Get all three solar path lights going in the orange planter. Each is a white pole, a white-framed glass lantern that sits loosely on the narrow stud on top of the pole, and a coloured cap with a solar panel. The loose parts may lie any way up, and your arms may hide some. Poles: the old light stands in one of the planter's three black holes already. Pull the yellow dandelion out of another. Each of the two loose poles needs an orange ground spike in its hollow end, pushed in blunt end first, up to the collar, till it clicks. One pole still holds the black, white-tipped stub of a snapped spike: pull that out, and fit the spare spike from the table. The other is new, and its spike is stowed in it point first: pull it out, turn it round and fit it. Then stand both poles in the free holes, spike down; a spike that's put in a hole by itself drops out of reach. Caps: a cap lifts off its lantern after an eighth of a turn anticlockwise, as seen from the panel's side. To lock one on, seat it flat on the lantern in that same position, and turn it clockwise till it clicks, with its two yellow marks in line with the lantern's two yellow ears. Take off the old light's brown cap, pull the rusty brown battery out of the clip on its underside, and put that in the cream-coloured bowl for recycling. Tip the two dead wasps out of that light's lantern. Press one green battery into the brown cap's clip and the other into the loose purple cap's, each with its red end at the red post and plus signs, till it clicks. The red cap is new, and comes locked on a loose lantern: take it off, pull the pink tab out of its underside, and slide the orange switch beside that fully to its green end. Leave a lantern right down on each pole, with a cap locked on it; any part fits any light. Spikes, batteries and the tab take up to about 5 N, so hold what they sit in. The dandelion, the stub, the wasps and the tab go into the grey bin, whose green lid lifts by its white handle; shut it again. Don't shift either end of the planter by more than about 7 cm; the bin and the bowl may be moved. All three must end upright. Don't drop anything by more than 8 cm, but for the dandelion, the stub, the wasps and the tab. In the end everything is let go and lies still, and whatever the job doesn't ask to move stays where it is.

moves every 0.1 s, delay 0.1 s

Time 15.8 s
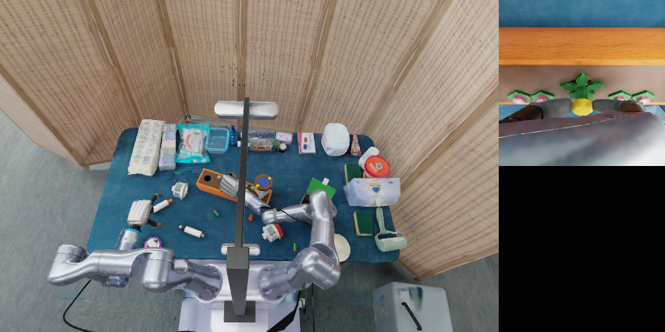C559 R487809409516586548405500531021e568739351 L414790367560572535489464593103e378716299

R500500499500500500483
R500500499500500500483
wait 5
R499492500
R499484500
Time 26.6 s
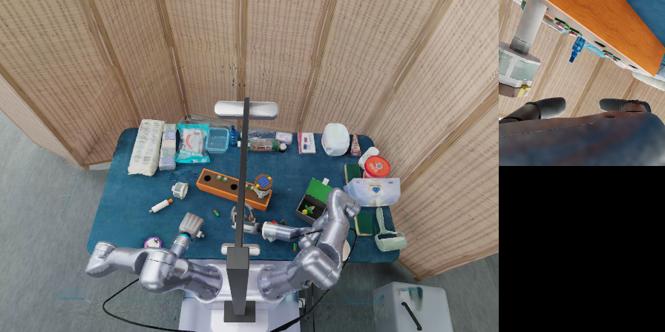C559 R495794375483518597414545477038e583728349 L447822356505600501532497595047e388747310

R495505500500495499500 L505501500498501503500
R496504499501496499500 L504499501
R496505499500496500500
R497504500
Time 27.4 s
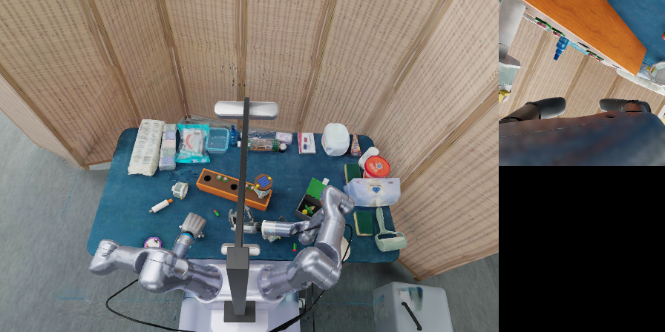C559 R492797375472519594417545467038e578727351 L448823356501600499534500594047e390748312

R497503500501497500500
hold
hold
hold
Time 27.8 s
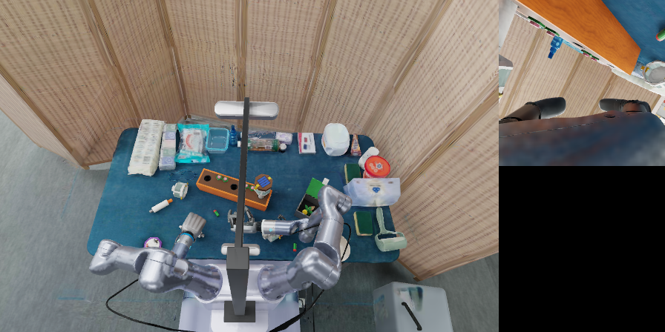C559 R491798375469519593419546464038e577727352 L448823356501600499534500594047e390748312

L501506500
L502512500501501499500
L501509500
L499508499
L500508499
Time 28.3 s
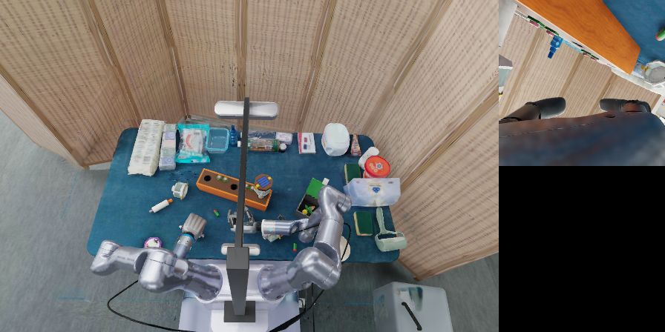C559 R491798375469519593419546464038e577727352 L449826357502600500534499594047e391749312

L500509499
L500508499
L500507498
L500507498
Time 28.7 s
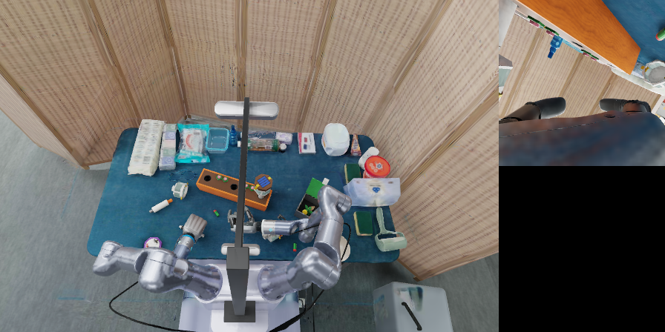C559 R491798375469519593419546464038e577727352 L449828357502600501534499594047e392751312

L500508498
L500508499
L500505499
L499502499
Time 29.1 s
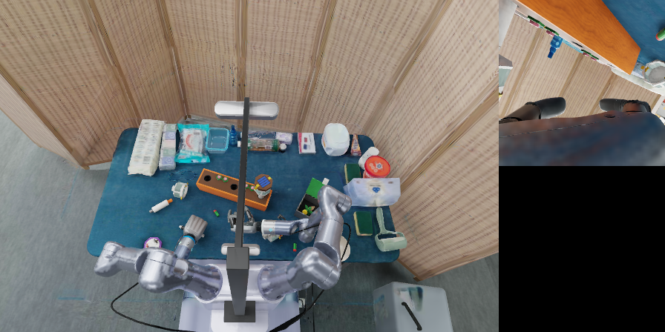C559 R491798375469519593419546464038e577727352 L449831357502600500534499594047e392752312

hold
hold
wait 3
L499501499500500500460
L500500499500500500460
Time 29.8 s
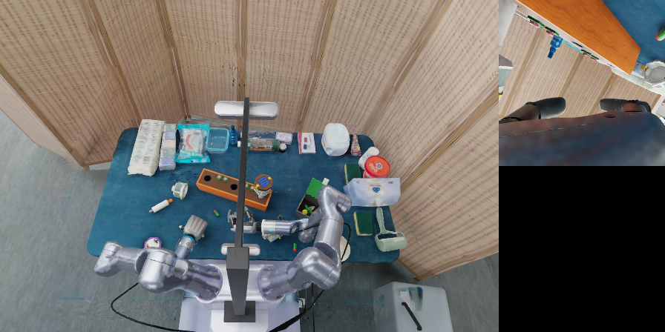C559 R491798375469519593419546464038e577727352 L449831357502600500534499594047e392752312

L500500499500500500481
L500500500500500500481
L500500500500500500481
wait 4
L500488500
L499475500
L486474500505500494490
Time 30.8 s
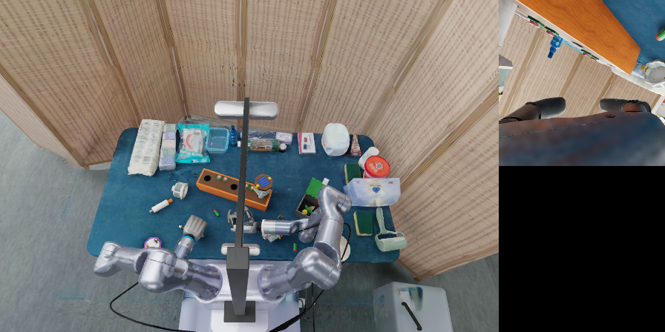C559 R491798375469519593419546464039e577727352 L449829356501600500535499594025e391750311

L473481501510501489490
L471493496507502496490
L470496497508502495490
L469493499511502489490
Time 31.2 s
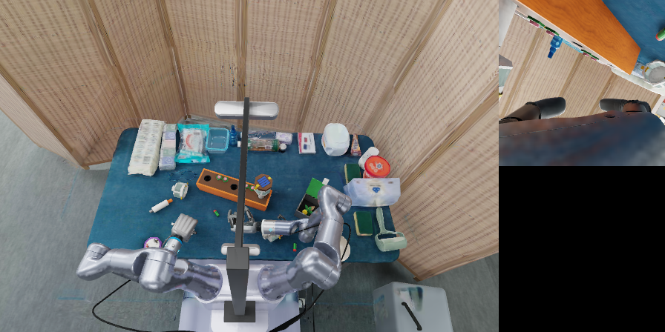C559 R491798375469519593419546464039e577727352 L441821357516598511534484593025e385741306

L468498498508501496490
L477494502505500493490
L480488506504500484490
L483487511500498484490
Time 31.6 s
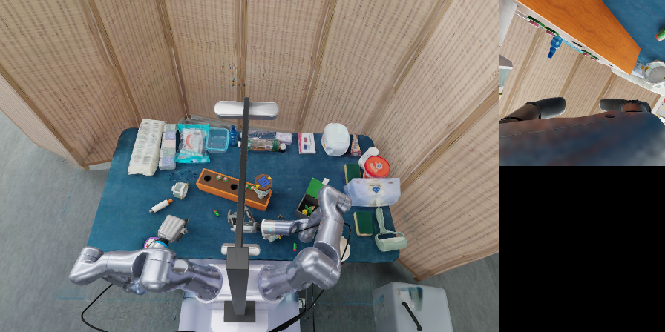C559 R491798375469519593419546464039e577727352 L432818357533592520530470590025e383737303

L494487514495497486490
L506485517493497484490
L508484518492496484490
L509485517491496484490
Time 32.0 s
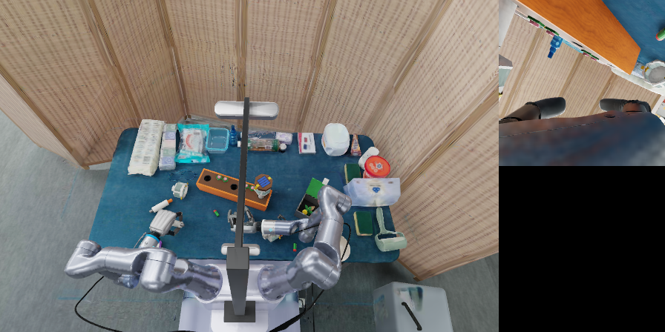C559 R491798375469519593419546464039e577727352 L430813362553583515518471594025e381731307

L509484517491497484490
L509485517491497484490
L509485518491497484490
L510485517491497484490
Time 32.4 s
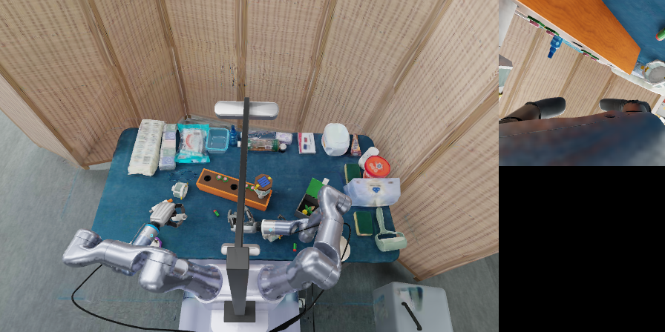C559 R491798375469519593419546464039e577727352 L434807368572569507507483598025e382724313

L509485517492497485490
L509485517492496485490
L509485517491496484490
L510485517491497484490
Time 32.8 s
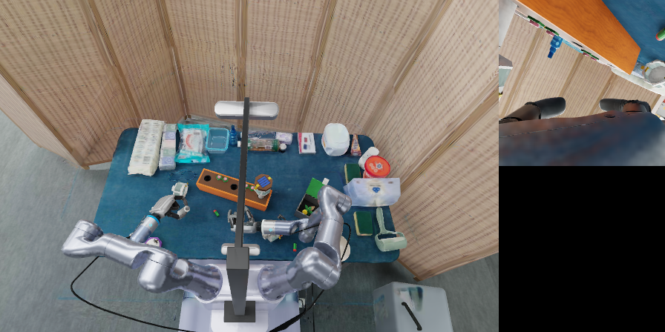C559 R491798375469519593419546464039e577727352 L438801375586550504498496600025e383719318

L509486517491497484490
L509485517492497484490
L509486517492497485490
L509486517491497485490
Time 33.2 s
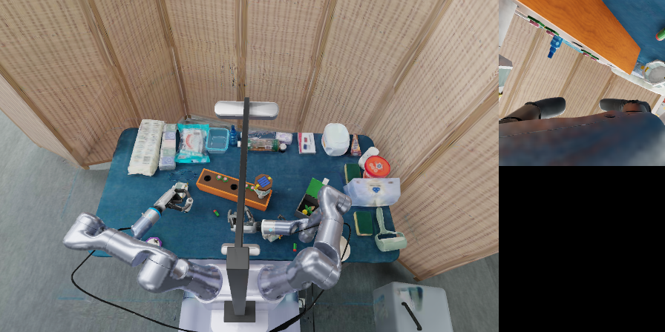C559 R491798375469519593419546464039e577727352 L442795381596527503493512599025e384715322

L509486516491497484490
L509486516492497484490
L510486516492497485490
L511485516491497485490
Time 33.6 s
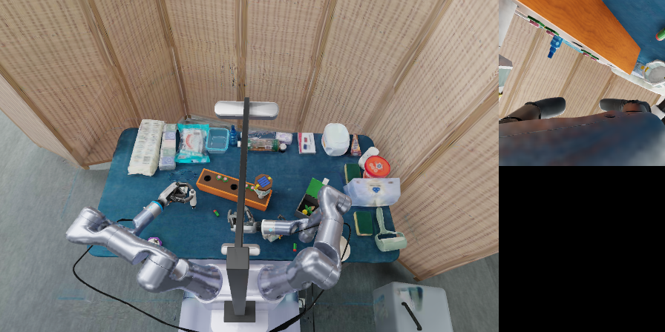C559 R491798375469519593419546464039e577727352 L445790387600504507492527596025e386713326

L511485516491497484490
L512487516491497485490
L514490514491496486490
L519493511489495486490
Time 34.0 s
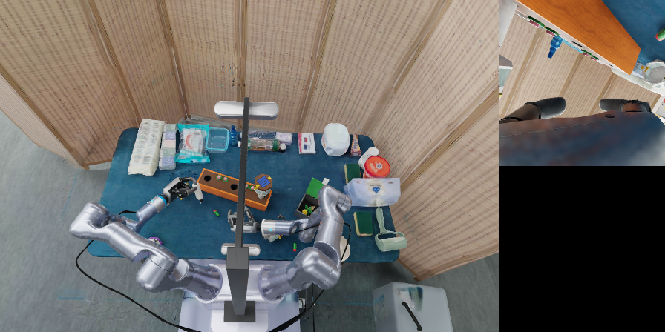C559 R491798375469519593419546464039e577727352 L449784394597482514495543590025e388712330

L523496508487494487490
L528500504485494490490
L531503502484493491490
L531505499486494493490
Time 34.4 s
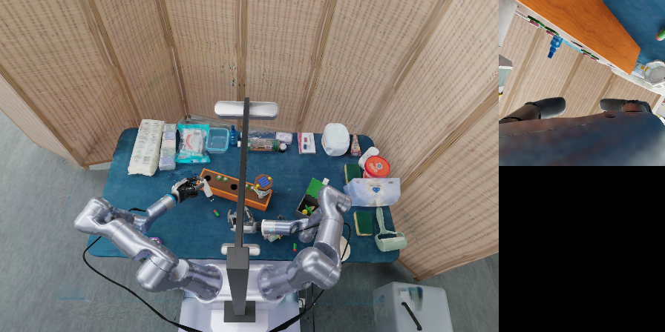C559 R491798375469519593419546464039e577727352 L457784397591471529494560579025e391711333

L529506497487494495490
L526506497488495496490
L523504497490496496490
L514503497494498498490
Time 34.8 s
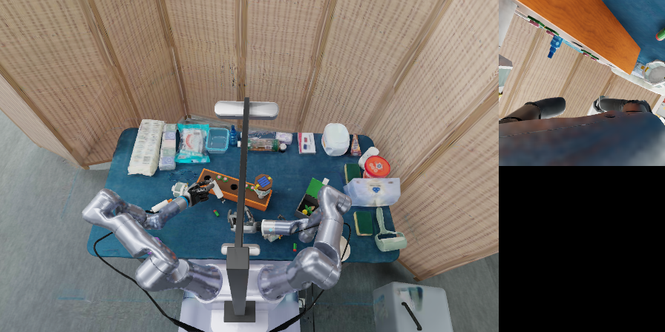C559 R491798375469519593419546464039e577727352 L467787397586472542491574567025e396710339

L511502497495499499490
L510503499495498499490
L509501498497499499490
L508502498497499499490
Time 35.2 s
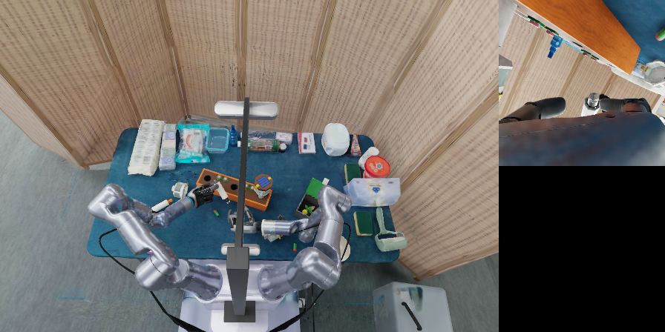C559 R491798375469519593419546464039e577727352 L471788396584474547491579561025e400709343

L508503499496499499490
L507501499
L506501498498500499490
L507502499497499499490
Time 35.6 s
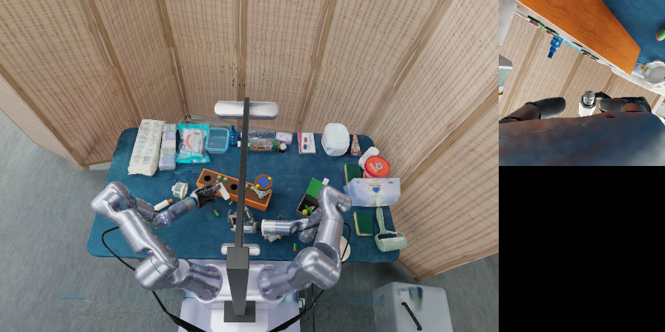C559 R491798375469519593419546464039e577727352 L473789396584475549491581558025e402708344

L509502498496499498490
L510502498496499499490
L507501498
L504499499
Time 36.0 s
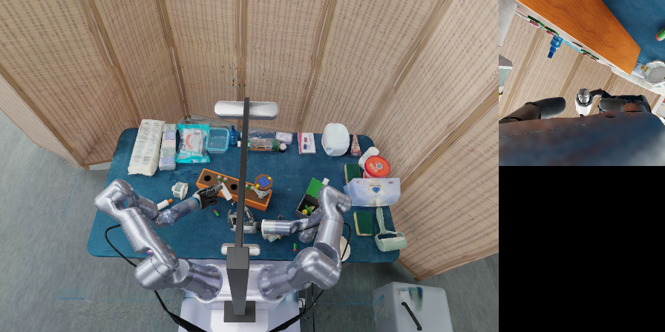C559 R491798375469519593419546464039e577727352 L475790396582476552490584553025e404707346

hold
hold
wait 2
R498501505499500500492
R495502510499501499492
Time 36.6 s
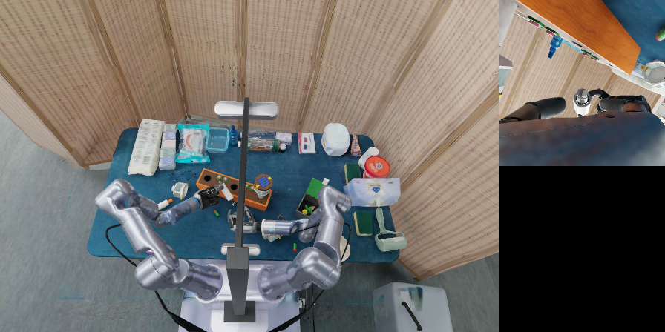C559 R491799375469519593419545464039e576727352 L476790396582477552491584553025e404707346

R496501507
R497501505
R497502507
R497501508
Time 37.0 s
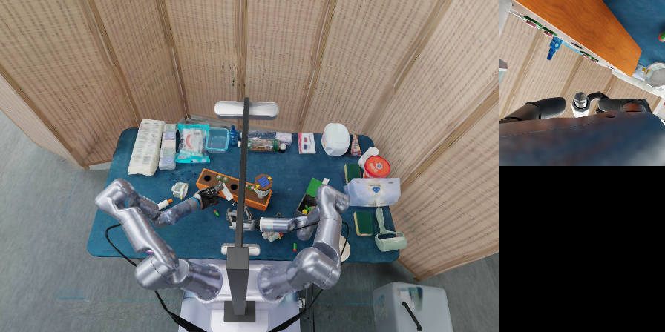C559 R489799378470520593419546464037e575727353 L476790396582477552491584553025e404707346

R498501506
R498501505
R497501506
R497501506
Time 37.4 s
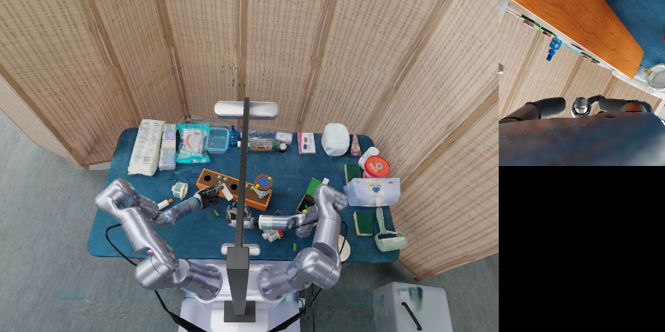C559 R488800380470520593419546464037e573727353 L476790396582477552491584553025e404707346

R498500506
R498500504
R499499501
hold
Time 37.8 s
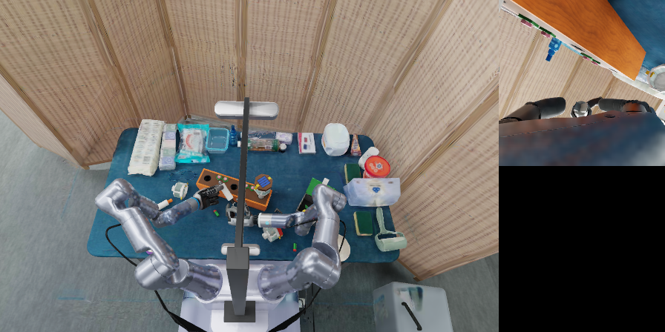C559 R488800382470520593419546464037e572727354 L476790396582477552491584553025e404707346

hold
R500499500500501500466
R500499500500501500466
R500501500499500500490
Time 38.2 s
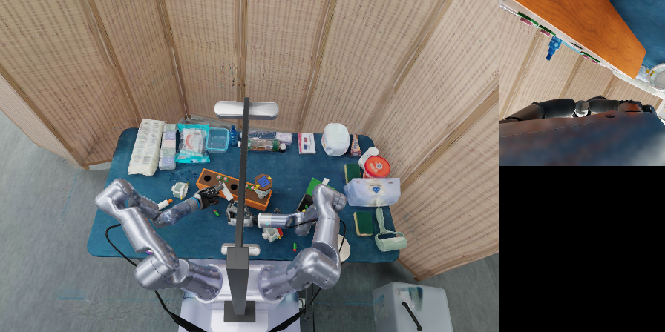C559 R488800382470519594419546465015e572727354 L476790396582477552491584553025e404707346

R500501500500500500490
R500500501500500500490
hold
hold
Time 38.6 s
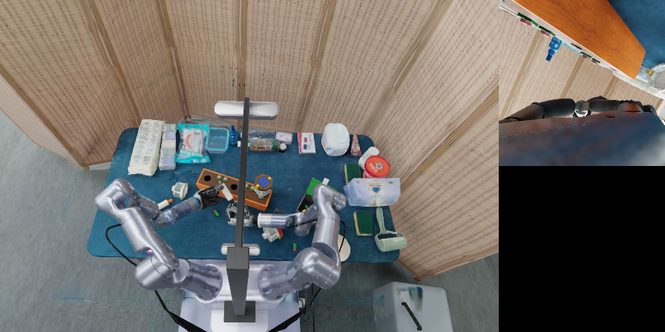C559 R488800382470520593418546464015e573728354 L476790396582477552491584553025e404707346

hold
hold
R505504495
R509508490
R518514484499501500490
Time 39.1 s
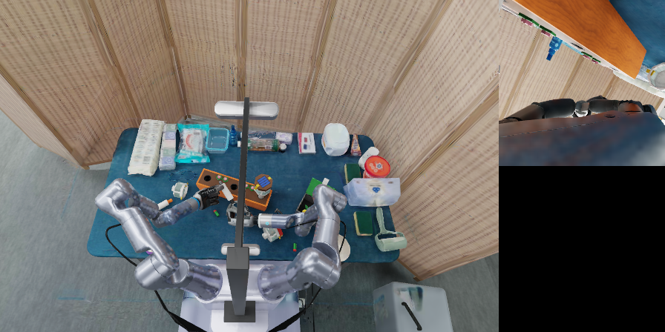C559 R488800381470519594418546465015e573728353 L476789396582476551491584553025e404707346

R525517481497503501490
R518512487497502501490
R521505496495504503490
R530503503493508505490
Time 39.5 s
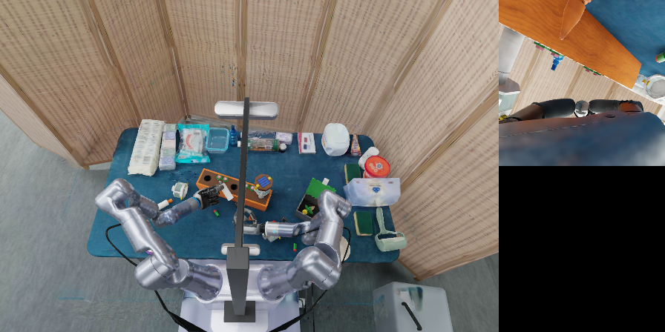C559 R496805376473522594417543465015e579733350 L476789396582476552491584553025e405707346

R535505504493509505490
R534504504493509505490 L501497504500497503490
R535504504493509505490 L503493508499495506490
R534504504493509505490 L506490508500496507490
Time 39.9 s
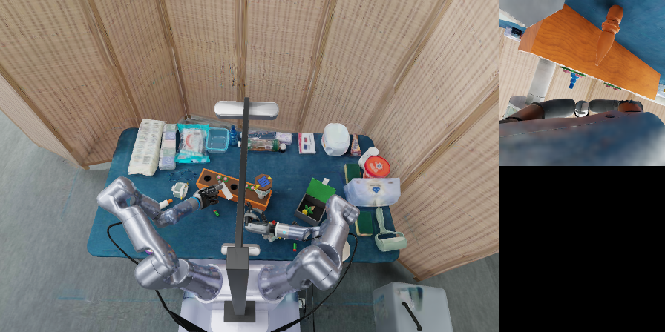C559 R510807377482531593410533472015e585734345 L475789397581479555486584552025e408705348

R534504504493509505490 L503491508499496509490
R536504504493509505490 L501493508498495511490
R534504504493508505490 L501493508498496511490
R534504503493509505490 L496500504497497512490
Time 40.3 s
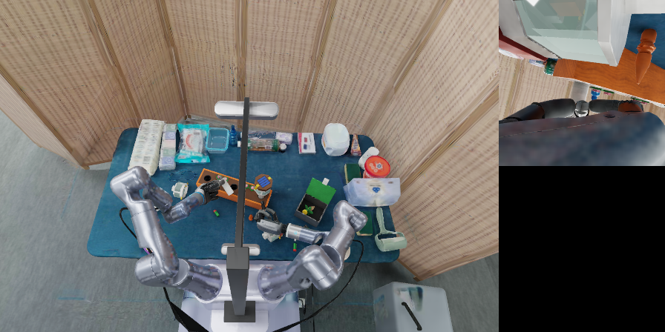C559 R524809379491541591405524480015e591736341 L476786401579492561471583548025e420695352

R535503504492510505490 L490506500495497513490
R529503503493509504490 L490507499496497511490
R530503504493509505490 L488507499495497512490
R534505504491511507490 L485510496493498514490
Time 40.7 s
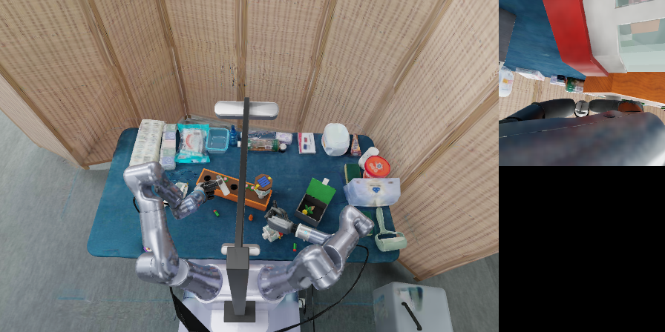C559 R536811380499551586402515491015e595736336 L472789401575509565455579541025e433686352

R526503504495508504490 L490506497495498509490
R525502503494509504490 L488506494494498510490
R530503503490512507490 L483510489490499514490
R534503504489514507490 L481508487488499515490
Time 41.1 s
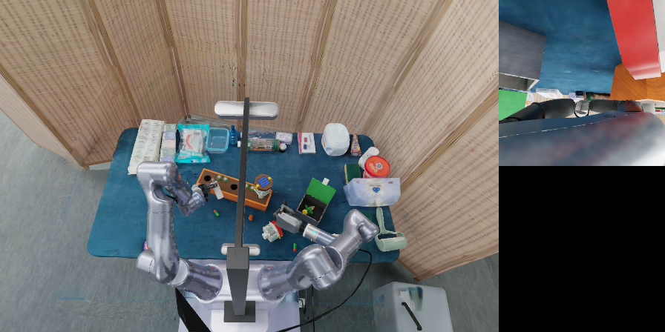C559 R547812381506561579400506503015e599736332 L466792398570529565440573532025e445680349

R532503504489513507490 L481506487488498514490
R530503504489513507490 L486502488489498510490
R517501503495508504490 L494498494493498504490
R516501502494508504490 L496497492492496503490
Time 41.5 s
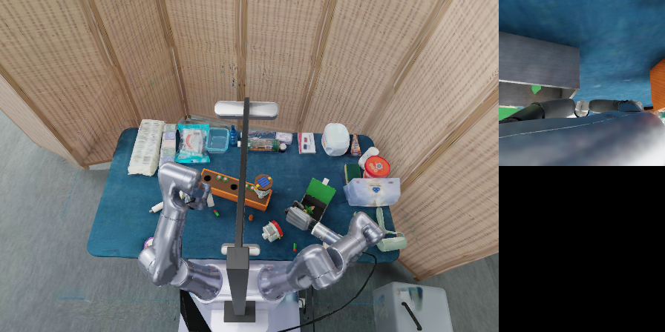C559 R559814383513573567402498520015e602734329 L459795392563552558427566519025e459676343

R519502502491510506490 L501497487489498502490
R524502504490512506490 L506495486488498499490
R520503502490512507490 L510496493492499496490
R518502502490512506490 L511498498496499494490
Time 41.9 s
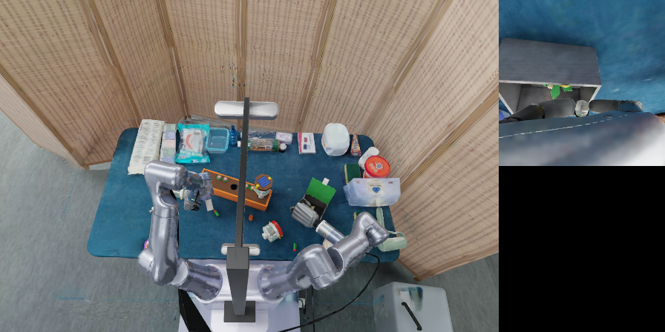C559 R567815384514582555406493534015e604732328 L460794387561562550426566508025e450674344

R510501501494507503490 L507500500498500496490
R508500501495507503490 L505500500499500497490
R508502501493509505490 L506500500499501496490
R507501501495506503490 L505500500499501497490
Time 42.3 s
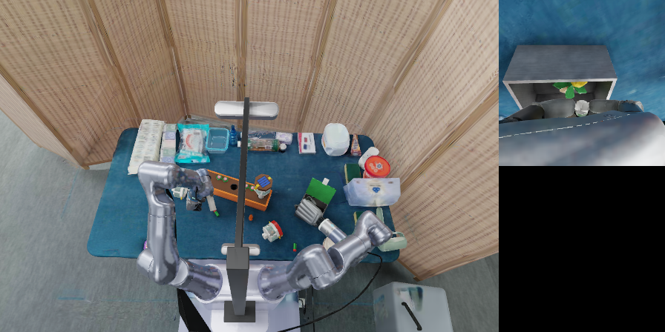C559 R571815384515588544412491546015e605728328 L462794386564560548430571506025e446675345

R505500501496505503490 L505500501500500497490
R505501500495506504490 L507501501499500496490
R507501501494507504490 L508501500499500496490
R507501501494507504490 L507501501499500496490
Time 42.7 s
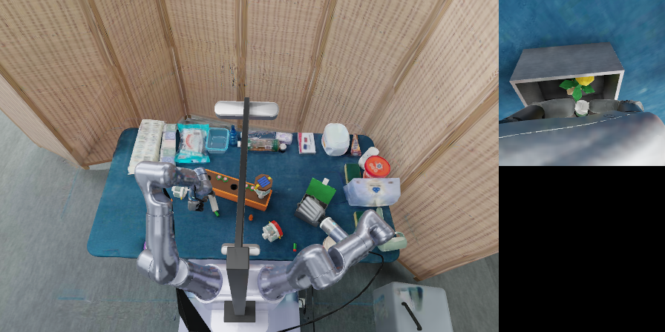C559 R574816384514592538416491553015e606726328 L464794387567558547433574505025e444675345

R507500502494507503490 L505500501
R506501501494506503490 L502500501
R503500501497504502490
hold
